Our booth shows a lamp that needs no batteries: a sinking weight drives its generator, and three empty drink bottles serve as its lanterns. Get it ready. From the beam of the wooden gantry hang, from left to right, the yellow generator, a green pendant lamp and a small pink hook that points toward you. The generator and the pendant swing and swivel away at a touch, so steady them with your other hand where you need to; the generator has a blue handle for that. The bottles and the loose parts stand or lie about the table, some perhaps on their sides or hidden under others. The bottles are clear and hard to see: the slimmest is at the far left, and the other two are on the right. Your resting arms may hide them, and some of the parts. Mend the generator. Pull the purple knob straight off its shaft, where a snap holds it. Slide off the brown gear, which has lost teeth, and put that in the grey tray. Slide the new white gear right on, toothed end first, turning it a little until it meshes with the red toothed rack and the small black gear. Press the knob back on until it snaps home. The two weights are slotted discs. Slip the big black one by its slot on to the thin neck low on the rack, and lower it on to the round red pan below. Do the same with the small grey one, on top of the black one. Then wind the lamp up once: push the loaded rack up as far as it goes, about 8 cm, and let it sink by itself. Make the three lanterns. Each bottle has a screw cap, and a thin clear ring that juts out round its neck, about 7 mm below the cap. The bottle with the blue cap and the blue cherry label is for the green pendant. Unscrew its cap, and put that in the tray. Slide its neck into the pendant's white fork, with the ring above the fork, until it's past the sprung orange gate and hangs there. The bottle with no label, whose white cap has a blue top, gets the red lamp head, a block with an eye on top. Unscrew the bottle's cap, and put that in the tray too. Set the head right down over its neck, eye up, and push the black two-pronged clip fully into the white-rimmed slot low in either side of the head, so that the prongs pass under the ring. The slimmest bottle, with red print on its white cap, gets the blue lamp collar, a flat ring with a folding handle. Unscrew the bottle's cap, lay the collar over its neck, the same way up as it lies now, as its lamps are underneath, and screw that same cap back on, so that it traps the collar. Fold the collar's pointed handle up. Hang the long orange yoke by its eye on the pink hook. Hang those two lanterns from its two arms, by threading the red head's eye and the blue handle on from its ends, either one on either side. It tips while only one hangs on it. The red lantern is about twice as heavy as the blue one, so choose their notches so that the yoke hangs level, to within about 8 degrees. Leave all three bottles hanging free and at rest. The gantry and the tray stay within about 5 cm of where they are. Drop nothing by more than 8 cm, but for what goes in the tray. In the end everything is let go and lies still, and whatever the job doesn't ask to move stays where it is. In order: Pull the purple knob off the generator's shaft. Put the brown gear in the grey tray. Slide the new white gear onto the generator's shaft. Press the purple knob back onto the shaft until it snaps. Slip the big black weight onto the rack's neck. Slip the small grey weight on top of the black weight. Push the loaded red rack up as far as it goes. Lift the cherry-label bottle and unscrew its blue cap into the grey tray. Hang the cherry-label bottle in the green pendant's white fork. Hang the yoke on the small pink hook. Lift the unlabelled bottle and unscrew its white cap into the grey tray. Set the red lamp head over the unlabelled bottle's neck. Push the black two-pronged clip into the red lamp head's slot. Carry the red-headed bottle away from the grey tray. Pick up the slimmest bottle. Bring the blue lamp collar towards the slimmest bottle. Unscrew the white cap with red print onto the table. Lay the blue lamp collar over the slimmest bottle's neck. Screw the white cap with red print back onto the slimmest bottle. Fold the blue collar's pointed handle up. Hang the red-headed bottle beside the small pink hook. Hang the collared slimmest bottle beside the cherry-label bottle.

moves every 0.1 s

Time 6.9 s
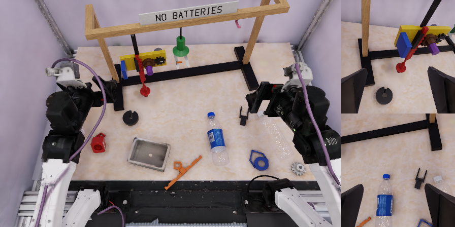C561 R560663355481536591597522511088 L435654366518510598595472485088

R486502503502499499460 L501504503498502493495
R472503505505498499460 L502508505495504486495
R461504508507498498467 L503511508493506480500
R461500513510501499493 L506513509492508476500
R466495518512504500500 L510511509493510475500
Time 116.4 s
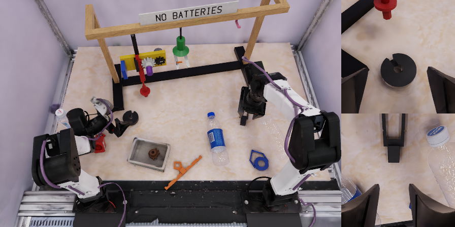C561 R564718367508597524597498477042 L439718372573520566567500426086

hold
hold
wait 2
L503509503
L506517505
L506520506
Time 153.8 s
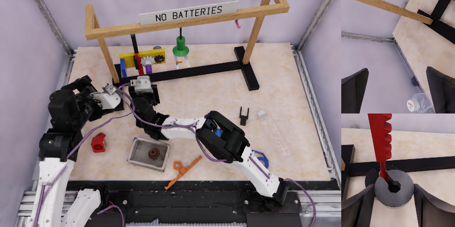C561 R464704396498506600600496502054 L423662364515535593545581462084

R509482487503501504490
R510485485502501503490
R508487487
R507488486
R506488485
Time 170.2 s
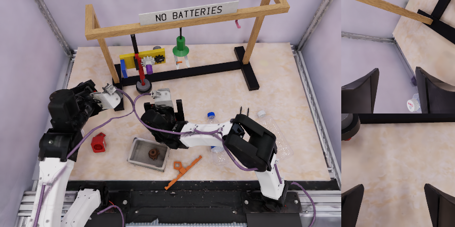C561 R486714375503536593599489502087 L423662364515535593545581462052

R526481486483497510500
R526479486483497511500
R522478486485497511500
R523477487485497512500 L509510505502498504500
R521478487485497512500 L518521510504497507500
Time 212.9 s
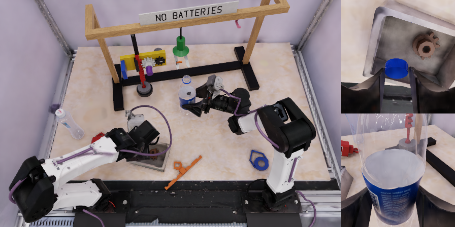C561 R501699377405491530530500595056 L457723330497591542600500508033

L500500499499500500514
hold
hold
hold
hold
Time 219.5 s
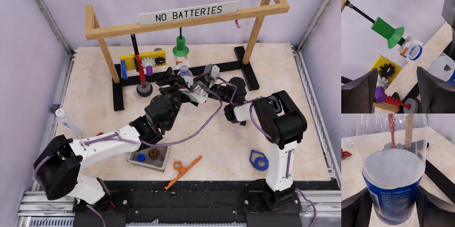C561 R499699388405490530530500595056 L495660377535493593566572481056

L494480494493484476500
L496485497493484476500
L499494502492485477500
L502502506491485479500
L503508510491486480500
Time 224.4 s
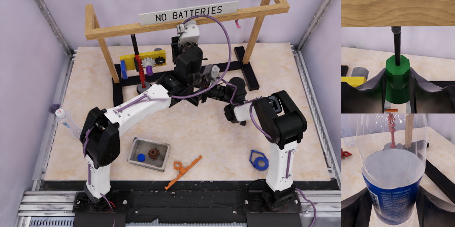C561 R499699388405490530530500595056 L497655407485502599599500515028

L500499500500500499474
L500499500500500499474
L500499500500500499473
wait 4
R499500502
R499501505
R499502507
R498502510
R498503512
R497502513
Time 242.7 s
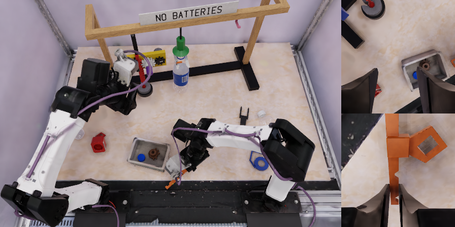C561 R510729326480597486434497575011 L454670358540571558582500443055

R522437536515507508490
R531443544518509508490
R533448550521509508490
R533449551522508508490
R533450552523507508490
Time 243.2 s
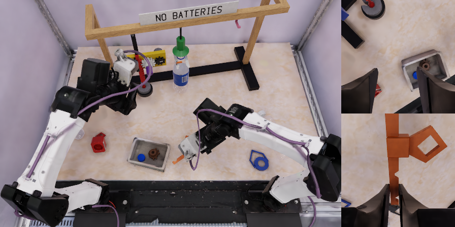C561 R522708340468594511447472580011 L454670358540571558582500443055

R533451552523507508490
R532450552523507508490
R530447554524507509490
R527443556526506510490
R525438559528506511490
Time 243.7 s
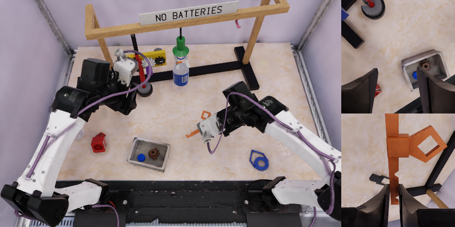C561 R535696353464587533459453578011 L454670358540571558582500443055

R524434560529506511490
R524432559530506512490
R512445545524502510490
R513443545524502510490
R514439547525502511490
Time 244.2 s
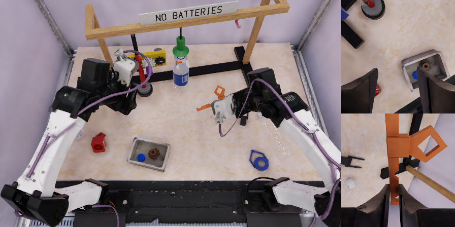C561 R547681369462572558473432568011 L454670358540571558582500443055

R521430555529504512490
R516440546525503510490
R514438545526502509490
R516436547526503510490
R524429554529505511490
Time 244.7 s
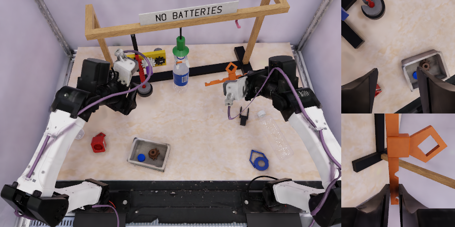C561 R556667382462555575486417554011 L454670358540571558582500443055

R520439546525504508490
R510448540521501506490
R502456533517499505490
R502460533515499505490
R504463530514501504490
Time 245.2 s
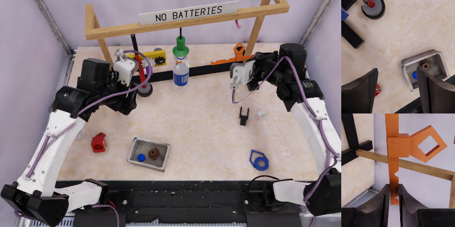C561 R561659393462542583492410542012 L454670358540571558582500443055

R504467524512501504490
R502469521511500503490
R502470520510500503490
R502471522509500503490
R502473522509500503490
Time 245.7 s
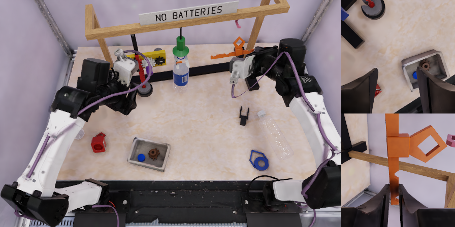C561 R560657396462540584493409540012 L454670358540571558582500443055

R502474522509501502490
R502475521509501502490
R502474518509501502490
R503474515509501502490
R503474513509501502490
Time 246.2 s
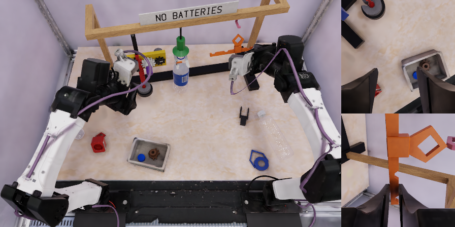C561 R560657399462540584493409540012 L454670358540571558582500443055

R503474512509501502490
R503474512509501502490
R503474512508501502490
R503477511508501502490
R503485508505500502490
R503494504
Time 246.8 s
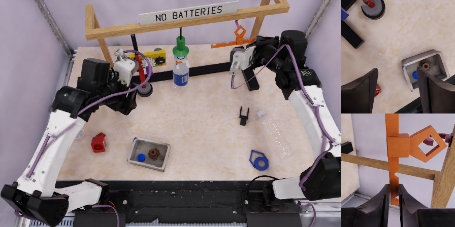C561 R561651403462533587494406533012 L454670358540571558582500443055

hold
hold
R498501499
R498501499
hold
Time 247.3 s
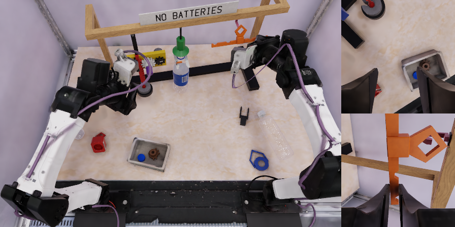C561 R561650403461532587495406533012 L454670358540571558582500443055

hold
R499501502
R499502505
R499502508
R498504509
R498503509
R498502509
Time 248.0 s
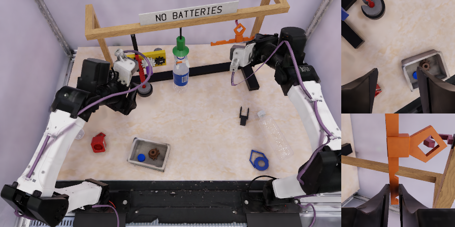C561 R561651406461533586495406534012 L454670358540571558582500443055

R499500506
R499499504
R499499501
R499498501
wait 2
R499499503
R499500505
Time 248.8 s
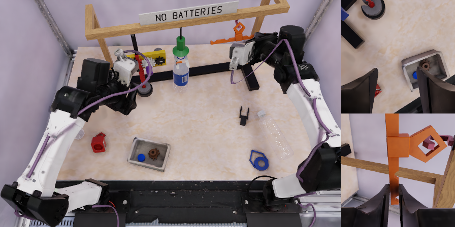C561 R561651407461533586495406533012 L454670358540571558582500443055

R499501507
R498502508
R498502508
R498502508
R499501509501501500490
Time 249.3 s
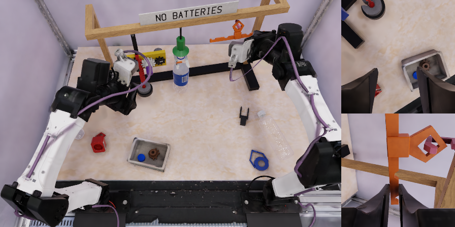C561 R560652410461533586495406533012 L454670358540571558582500443055

R499500509502501500490
R499500508507501501490
R500500507511501501490
R500501505514501502490
R500504503514501502490
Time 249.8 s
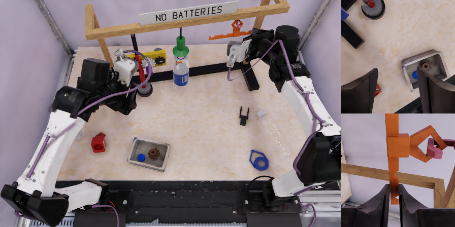C561 R560653414461526588496404527011 L454670358540571558582500443055

R500499501516501502490
R501497500516501503490
R501496498512501502490
R501495497508501501490
R501496496505501501490
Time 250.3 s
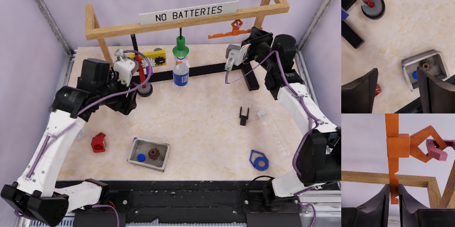C561 R560652416461511591498401511011 L454670358540571558582500443055

R501499495
R501504495
R501505495
R501504495
R501500495
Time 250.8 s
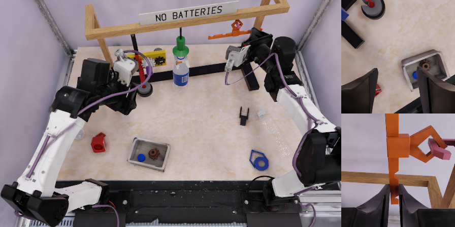C561 R560654415461510591499400510011 L454670358540571558582500443055

R501497496
R500497498
hold
R500503501
R500504501
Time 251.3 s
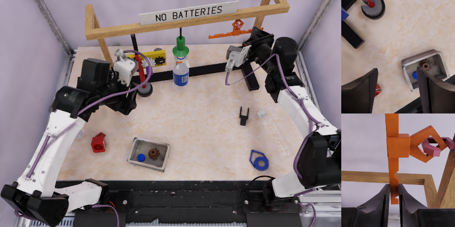C561 R560652414461508592499400508011 L454670358540571558582500443055

R500504501
R499504501499500499524
R499504501499500499524
R500504501499500499521
R500503501
R500503501
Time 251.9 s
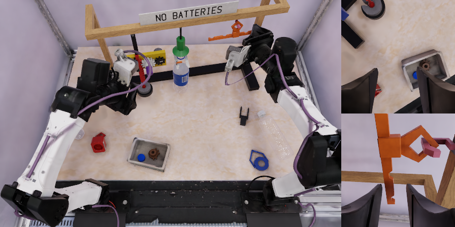C561 R560652414461508592499400508034 L454670358540571558582500443055

R500503501
R500503501
R500503501
R500503501
R500503501
R500503501
R500503501
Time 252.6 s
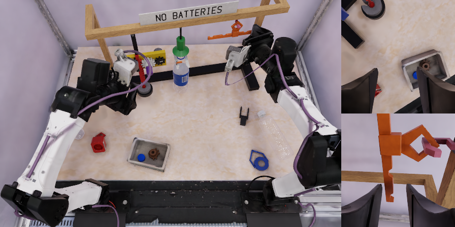C561 R560652414461508592499400509034 L454670358540571558582500443055

R500502501
hold
hold
hold
hold
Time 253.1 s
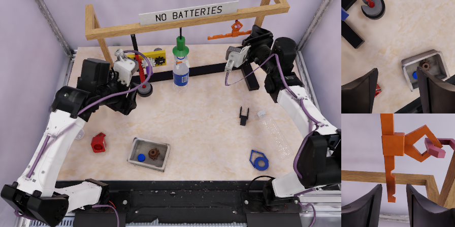C561 R560653414461509592498400509034 L454670358540571558582500443055

hold
R506498487500500501540
R512497474500500501540
R517503463496503504540
R521503456493506507516
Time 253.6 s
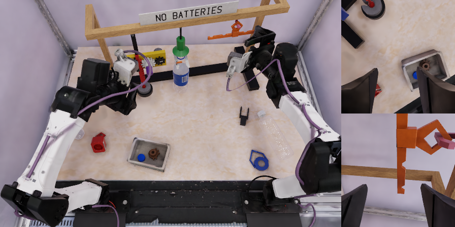C561 R561656409462512592498401513081 L454670358540571558582500443055

R520507461490510511511
R519519469486512514500
R519532476482515516500
R518539479479516517500
R518538478479517517500
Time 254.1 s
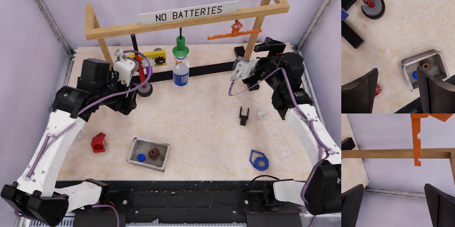C561 R568662399473523594514405527087 L454670358540571558582500443055

R516534476480517517500
R514532474481516517500
R514533473481516518500
R514535473481516518500
R514536473480517518500
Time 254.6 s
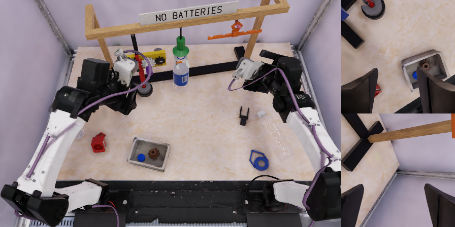C561 R572673391485540590535417543087 L454670358540571558582500443055

R514535473480517518500
R515534473481517517500
R514532473482517517500
R515530473482518517500
R516530473482519517500
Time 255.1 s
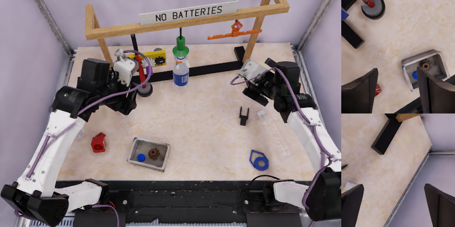C561 R576685383491558581556435552087 L454670358540571558582500443055

R516530474482519517500
R515530475482518517500
R514531476481518517500
R513531476481518517500
R510529476482517518500
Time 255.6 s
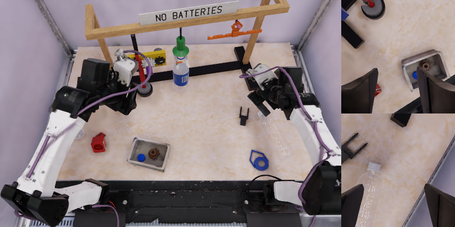C561 R582698374498574567575457550087 L454670358540571558582500443055

R508526477483516518500
R507524478483516518500
R505523479484515518500
R504519481486514517500
R502514484489512515500
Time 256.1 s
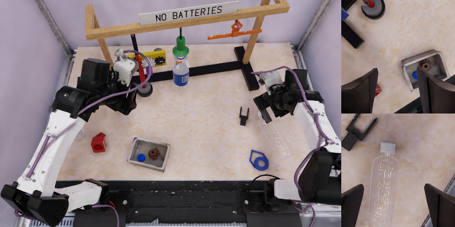C561 R586709366496586551589480541087 L454670358540571558582500443055

R499506490493508511500
R498505492494507510500
R498503494495506509500
R500503494496506509500
R500502495496506508500
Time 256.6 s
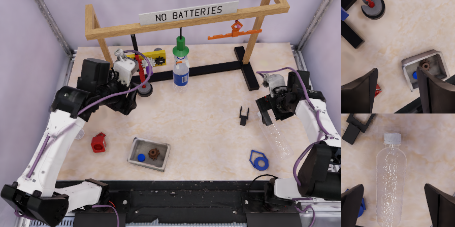C561 R587713362493590544593489536087 L454670358540571558582500443055

R500502495496506508500
R499503495496506508500
R500503495496506508500
R499499497498504507500
R498497498499503506500
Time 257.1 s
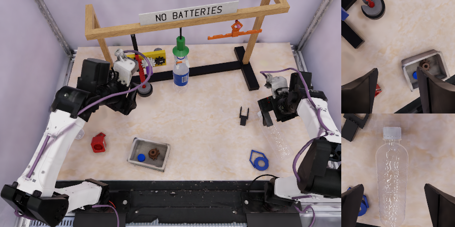C561 R588715361492591540594494532087 L454670358540571558582500443055

R497496499500502505500
R497496499500502505500
R497495500500502505500
R497495500500502504500
R498495500500502504500
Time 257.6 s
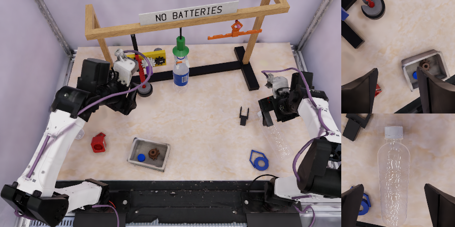C561 R588714360490591540595497531087 L454670358540571558582500443055

R498497501
R499499500
hold
hold
hold
